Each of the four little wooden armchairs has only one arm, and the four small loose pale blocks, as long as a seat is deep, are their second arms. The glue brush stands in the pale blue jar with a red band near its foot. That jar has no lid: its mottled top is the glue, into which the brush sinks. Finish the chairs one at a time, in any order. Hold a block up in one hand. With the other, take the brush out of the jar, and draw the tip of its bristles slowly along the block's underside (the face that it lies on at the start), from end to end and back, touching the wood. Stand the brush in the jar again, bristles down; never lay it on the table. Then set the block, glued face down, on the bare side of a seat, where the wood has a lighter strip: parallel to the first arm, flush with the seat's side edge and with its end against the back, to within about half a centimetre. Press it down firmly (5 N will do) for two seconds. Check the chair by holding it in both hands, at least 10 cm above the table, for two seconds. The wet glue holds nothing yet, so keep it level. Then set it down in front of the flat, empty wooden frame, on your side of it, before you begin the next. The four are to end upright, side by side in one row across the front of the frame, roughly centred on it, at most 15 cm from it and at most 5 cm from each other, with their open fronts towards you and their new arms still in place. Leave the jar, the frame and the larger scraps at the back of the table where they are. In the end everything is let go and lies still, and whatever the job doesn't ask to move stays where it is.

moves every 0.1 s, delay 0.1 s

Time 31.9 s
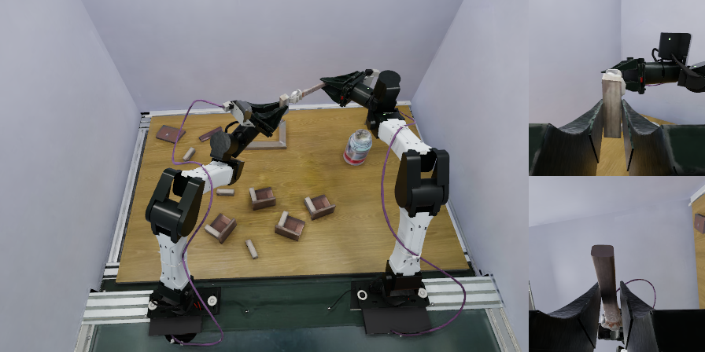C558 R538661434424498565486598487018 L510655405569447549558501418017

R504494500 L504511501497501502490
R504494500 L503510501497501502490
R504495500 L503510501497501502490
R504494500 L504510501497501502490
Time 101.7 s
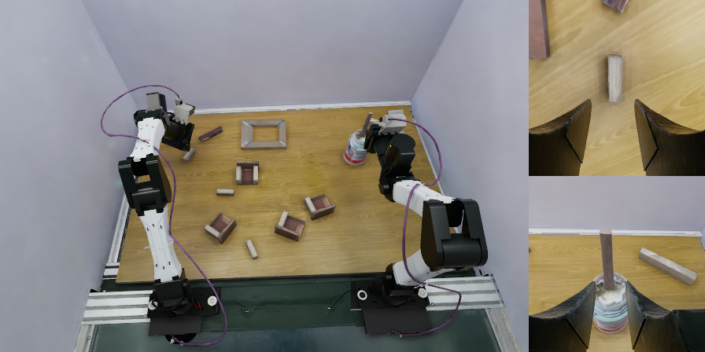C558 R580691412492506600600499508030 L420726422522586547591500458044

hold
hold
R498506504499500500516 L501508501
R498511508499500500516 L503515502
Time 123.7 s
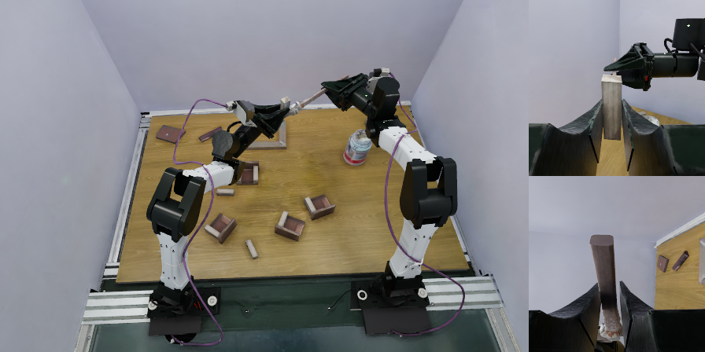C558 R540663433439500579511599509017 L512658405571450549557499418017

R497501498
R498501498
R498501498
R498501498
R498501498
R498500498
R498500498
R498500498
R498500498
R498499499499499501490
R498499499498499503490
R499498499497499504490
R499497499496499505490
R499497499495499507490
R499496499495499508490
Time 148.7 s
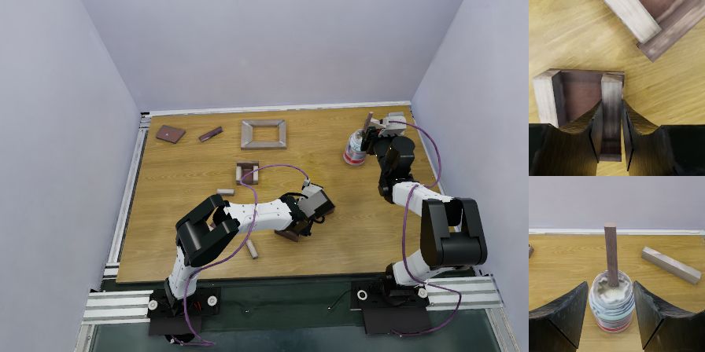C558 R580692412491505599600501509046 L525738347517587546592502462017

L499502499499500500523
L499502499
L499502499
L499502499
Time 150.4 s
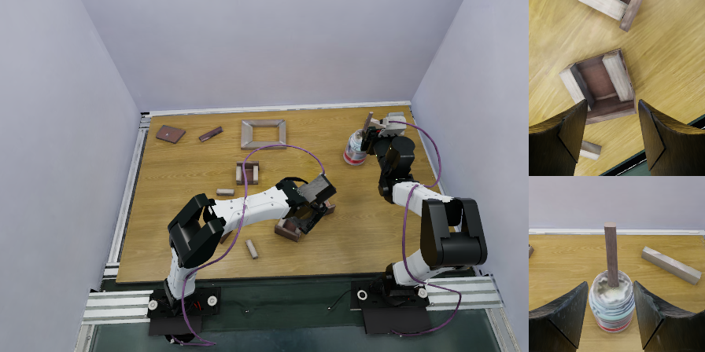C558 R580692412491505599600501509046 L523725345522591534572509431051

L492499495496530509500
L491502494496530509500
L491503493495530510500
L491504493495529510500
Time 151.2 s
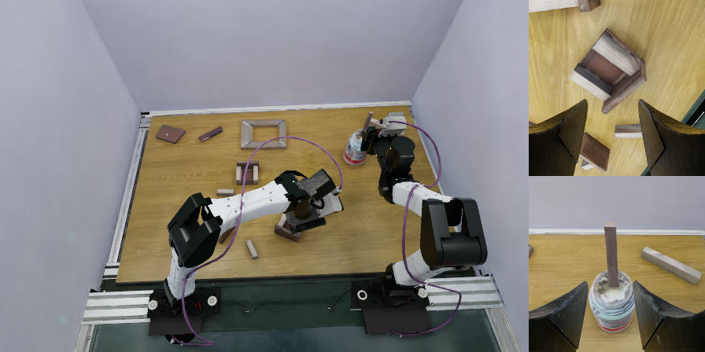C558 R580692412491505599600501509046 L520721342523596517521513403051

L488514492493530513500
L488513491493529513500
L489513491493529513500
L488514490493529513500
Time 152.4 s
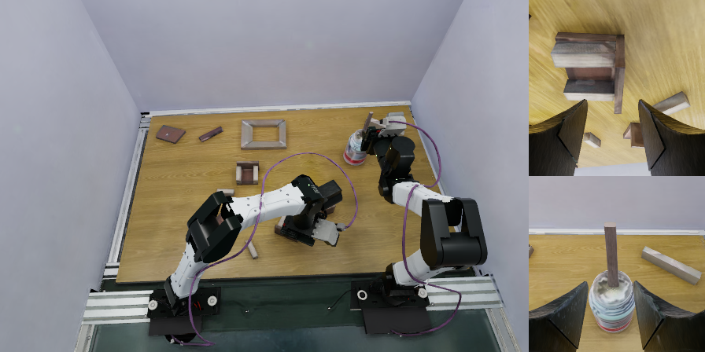C558 R580692412491505599600501509046 L515728339503600502460503408051

L493524496500501511500
L494521496500501509500
L495518497501500508500
L495517497501500508500
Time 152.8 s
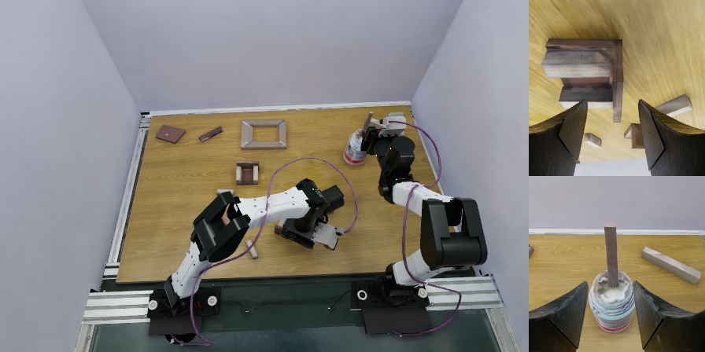C558 R580692412491505599600501509046 L514732339497600503458502409051

L495518497501500508500
L496517496500500507500
L496514497500499506500
L497511497499499505500
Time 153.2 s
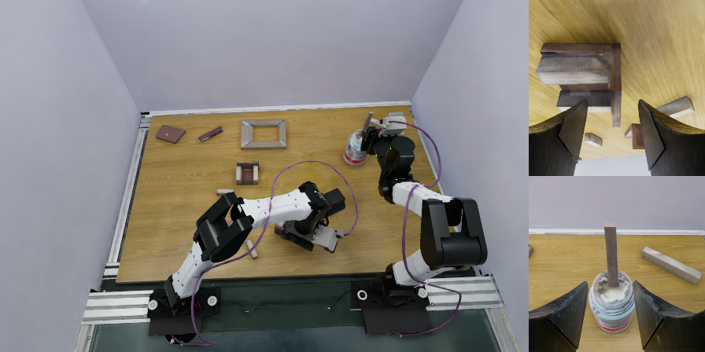C558 R580692412491505599600501509046 L514733339494600504457501410051

L497511497499499504500
L497511497499499504500
L496511496499499504500
L496511496499499504500
L496511496499499505500
L496511496499499505500
L495511496499499505500
L495511496499499505500
L495511496499499505500
L495511496499499505500
L496511496499499505500
L496510496499499504500
L497507497499499503500
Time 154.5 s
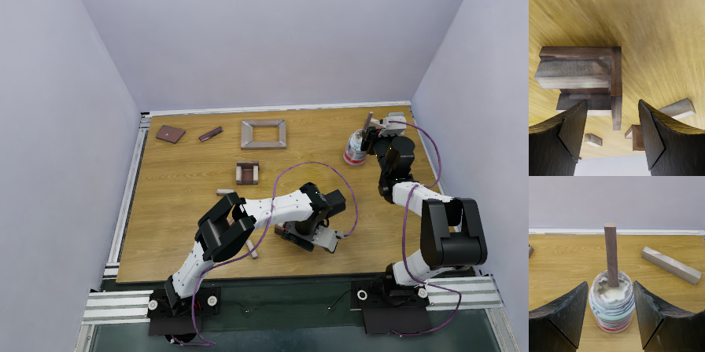C558 R580692412491505599600501509046 L514735339492600504457501410051

L498503498
L498502498
L498502499
L498502499
L498502499
L498502499
L498502499
L498502499
L498502499
L498502499500500501495
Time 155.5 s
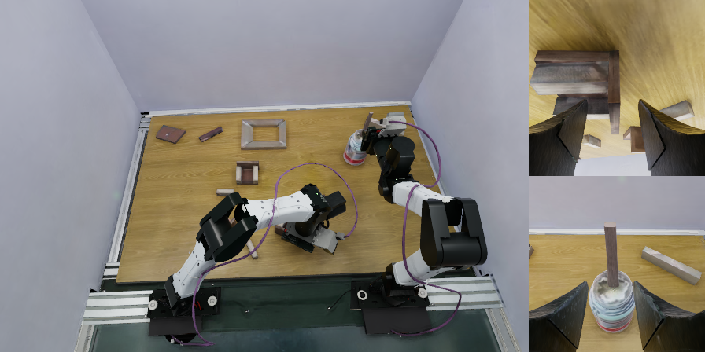C558 R580692412491505599600501509046 L514736339491600504458500409051

L499501499500500501495
L499501499500500501491
L499501499500500501491
L499500499499500501491
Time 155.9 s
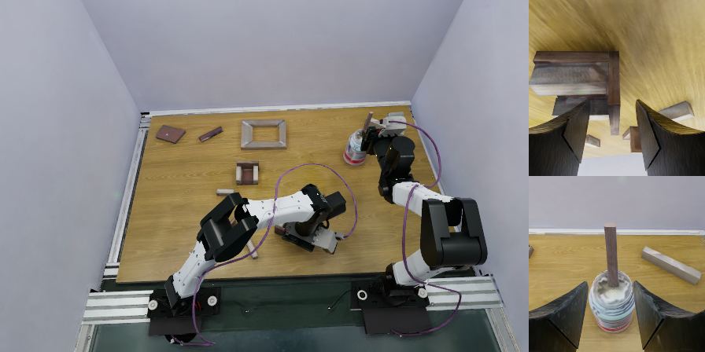C558 R580692412491505599600501509046 L514736339491599504458500409044

L499500499499500500491
L499499499500500500491
L499499499500500500491
L499499499500500500491
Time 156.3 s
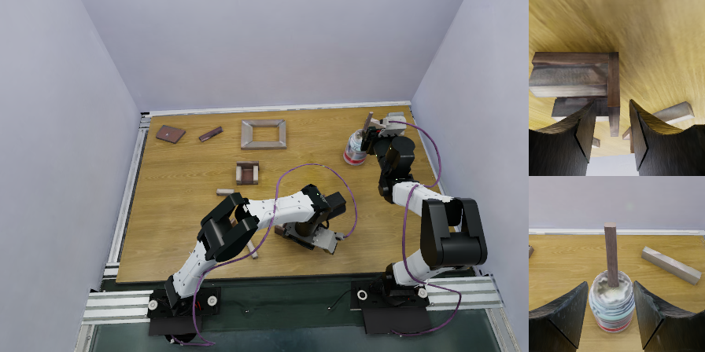C558 R580692412491505599600501509046 L514737339490599504458500409031

L500499499500500500491
L499499499499500500491
L499499499500501500491
L500499499500501500491
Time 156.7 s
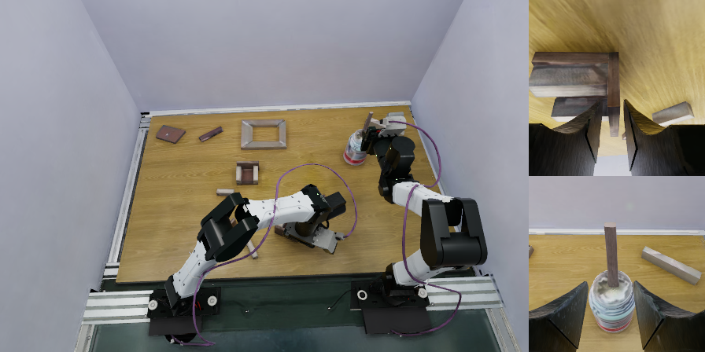C558 R580692412491505599600501509046 L514737339490599504459500409019

L499499499500501500492
L499499499499501500494
L499499499500501500495
L499499499500501500495
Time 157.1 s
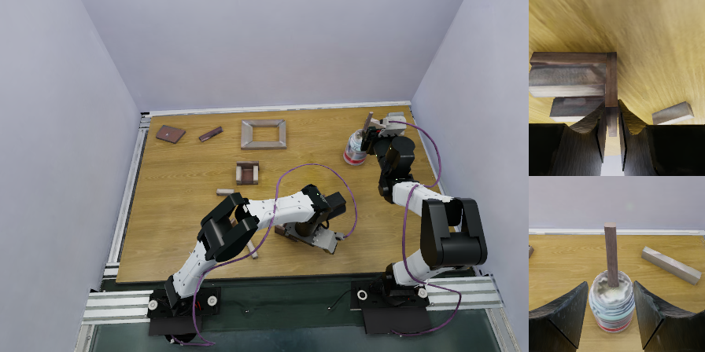C558 R580692412491505599600501509046 L514737339490599504459500409009

L500499499500500500495
L500499499500500500495
L500499499499501500506
hold
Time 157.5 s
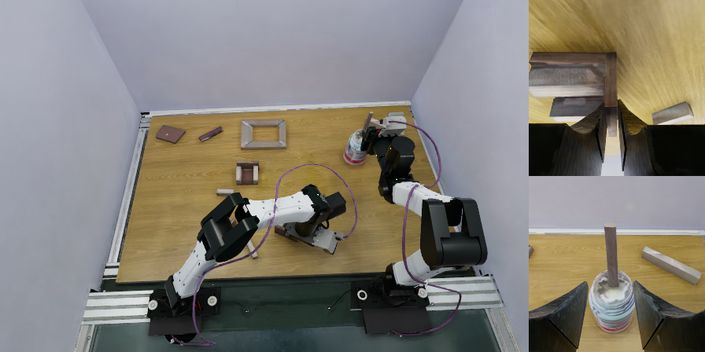C558 R580692412491505599600501509046 L514737339490599504459500409009

L500494499
L499490499
L490479502500496500500
L481469505500491500500
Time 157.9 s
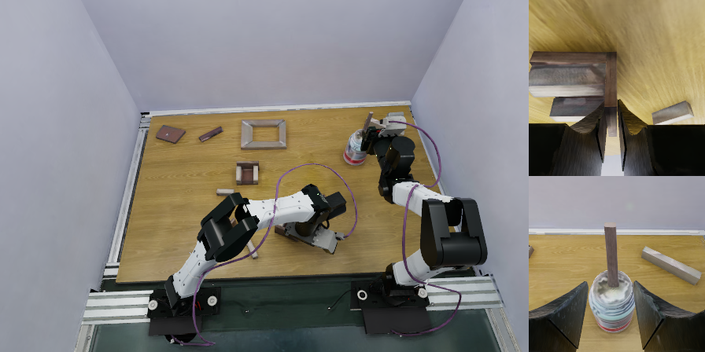C558 R580692412491505599600501509046 L514736339490599504459500409009

L468457509500483500500
L460445513501476498500
L458438514502472497500
L460438510502470497500
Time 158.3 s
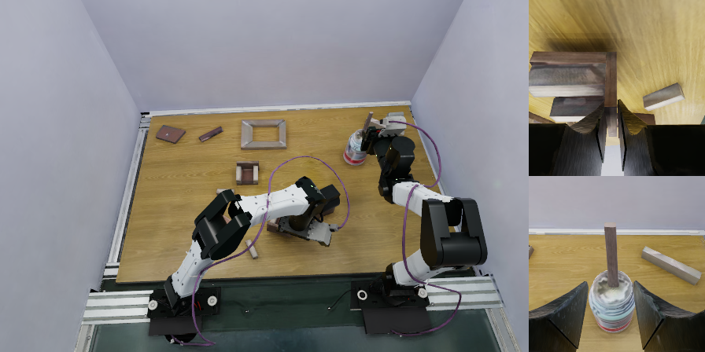C558 R580692412491505599600501509046 L506730341487599502472498404009

L469448501501471498500
L474457494500471499500
L481470490499473499500
L485477489499474499500
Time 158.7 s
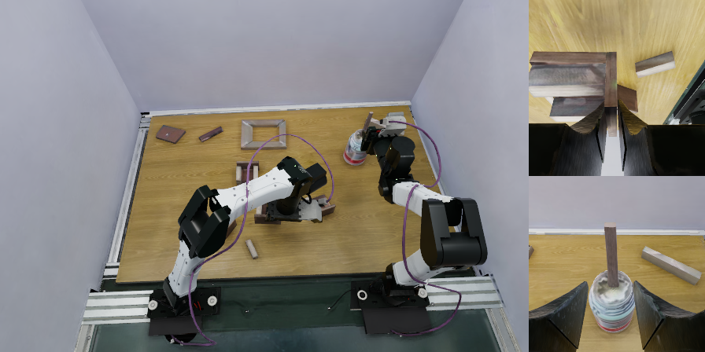C558 R580692412491505599600501509046 L498718343487599501499501400009

L490482491499482498500
L494483493500488497500
L496484496500493496500
L497484497500496496500
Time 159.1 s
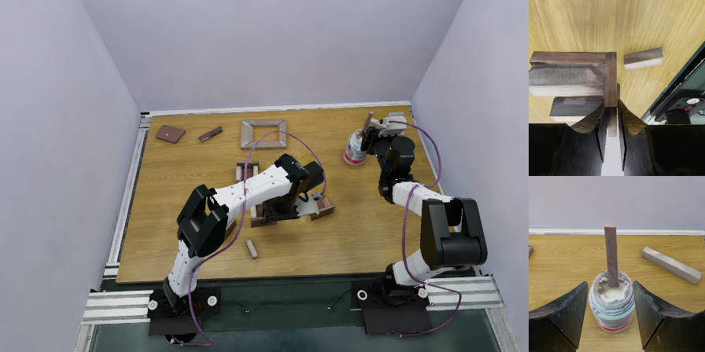C558 R580692412491505599600501509046 L496717341485599498515500401009

L497484498500497496500
L497484498500498496500
L497484499500498496500
L497484499500498496500
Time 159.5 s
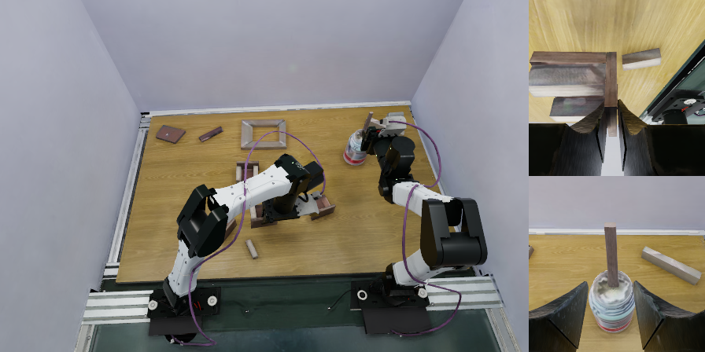C558 R580692412491505599600501509046 L496717341485599498517500401009

L497484499500498496500
L497484499500498496500
L497485499500499496500
L497485499500499496500
L497485499500499496500
L497485499500499496500
L497485499500499496500
L497486499500499496500
L498489499500499497500
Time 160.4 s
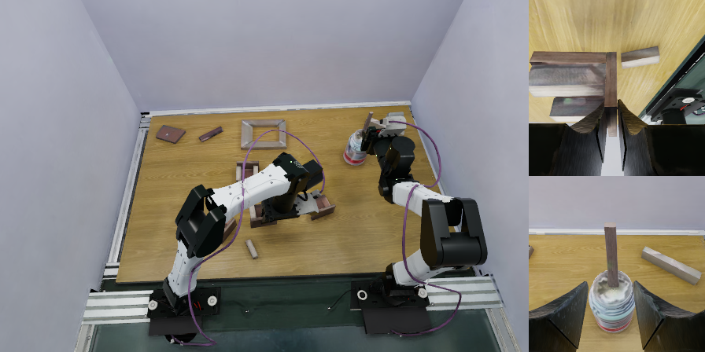C558 R580692412491505599600501509046 L496715341486599498517500402009

L499495499
hold
hold
hold
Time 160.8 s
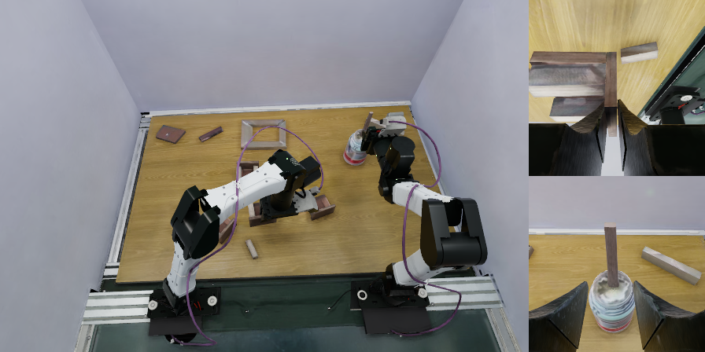C558 R580692412491505599600501509046 L495712340489599498519500402009

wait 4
L498501500500496500500
L496501500500492500500
L492500499500484500500
L489499498500477500500
L487498497500472501500
L486497495500470501500
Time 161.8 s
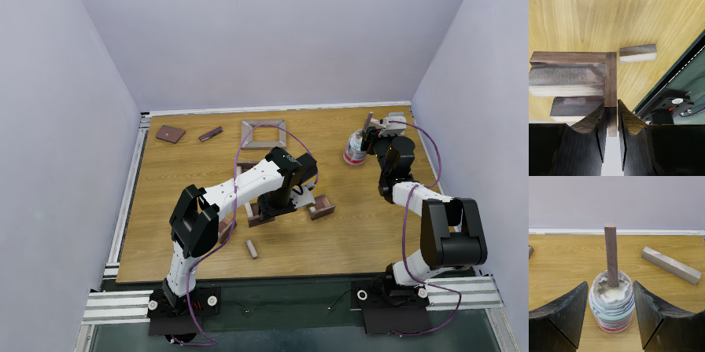C558 R580692412491505599600501509046 L494712341490599497532500405009

L485496493500469501500
L486496492499469501500
L487496492499469501500
L488496493499468501500
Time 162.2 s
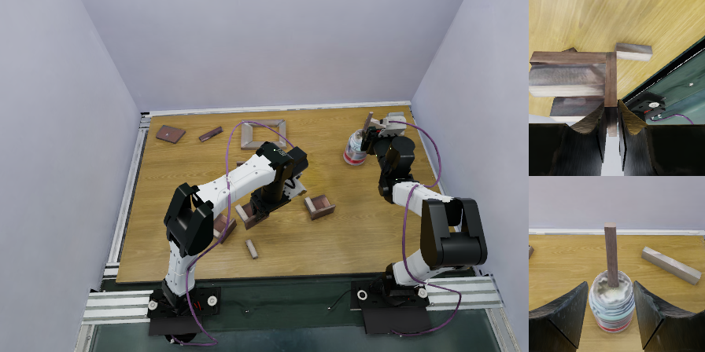C558 R580692412491505599600501509046 L491711341491599495554500416009

L489497494499468501500
L489497494499468501500
L491497495499468501500
L491497496499468501500
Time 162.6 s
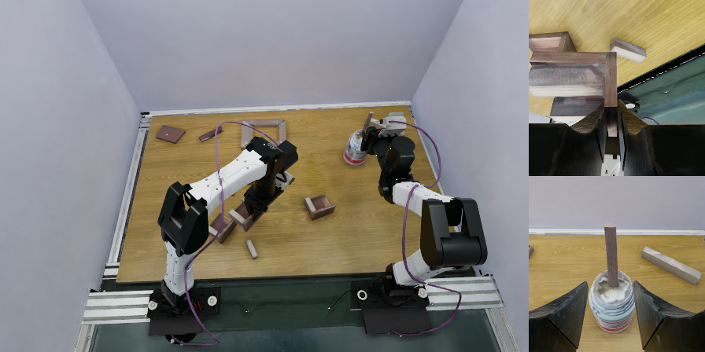C558 R580692412491505599600501509046 L488710342494600492578500438009

L492497497499469501500
L493497497499469501500
L493497498499469501500
L494497499498468501500
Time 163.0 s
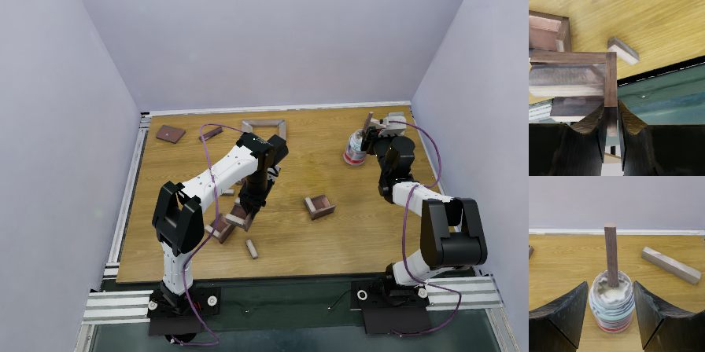C558 R580692412491505599600501509046 L486709343496600491593500463009

R490500493499500500495 L494498500498468501500
R480500486498501500495 L494498501498468501500
R468501477497501500495 L495498501499471501500
R461507471495501500500 L496498501499474501500
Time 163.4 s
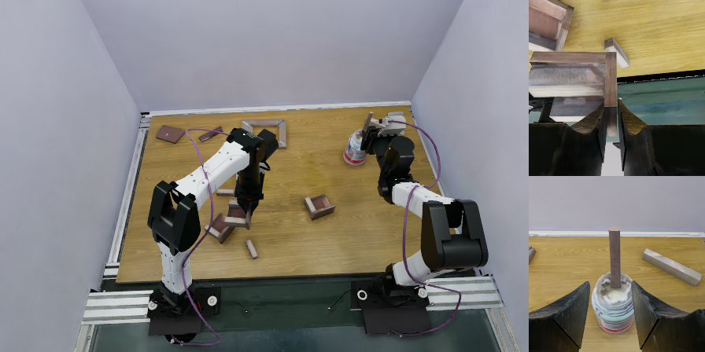C558 R577690411490504599600501510042 L484708346499599490600500492009

R464516468492503499500 L497498500499477501500
R480521477491505499500 L498500499499483501500
R482523476490506499500 L497500500498484501500
R481523475490507499500 L497499501499483500500
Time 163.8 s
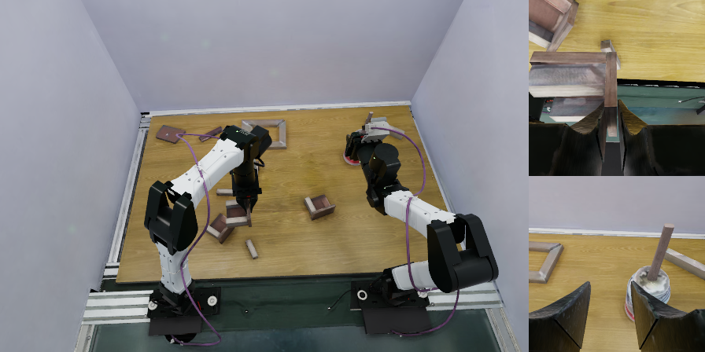C558 R564687403487503599599501513041 L484707347501600490599501512009

R474523470489506499500 L496499502499481500500
R479520475491505499500 L497499501499485500500
R483521475491506498500 L497499502499484500500
R483523475491507498500 L498499502499484500500
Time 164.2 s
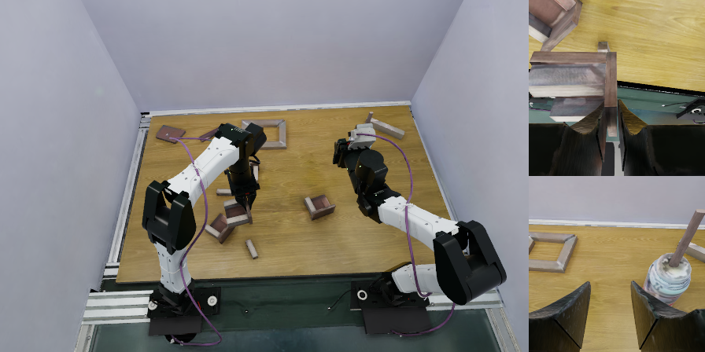C558 R554687396487507599599501513041 L483707349502599490596501527009

R475523470490507498500 L497499504499481500500
R481521475491505498500 L497499503499485500500
R485519476491507498500 L498498504500484500500
R485516477492508498500 L498497505500484500500
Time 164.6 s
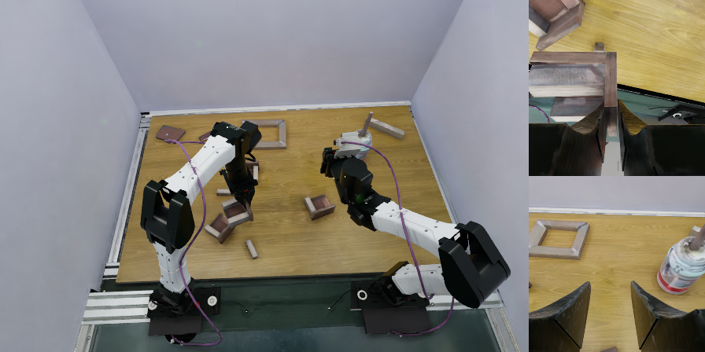C558 R545690388488512599599501512041 L482707351503599490591501541009

R476513473493507498500 L498497507500481500500
R479508478494505498500 L498497505500485500500
R482507480495507498500 L498496507501484500500
R482510480494508497500 L498496508501483500500
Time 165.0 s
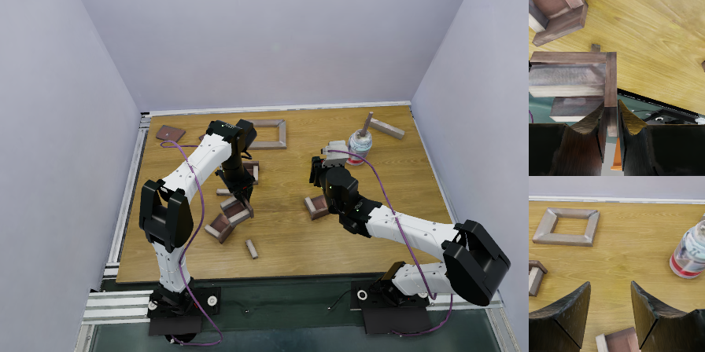C558 R536690381488516598599502512041 L480706353504599489584502553009

R474513475493507497500 L498495510501481499500
R479515480493505496500 L498495508501485499500
R483516480493507495500 L499494510502484499500
R482516479493507495500 L499494511502484499500
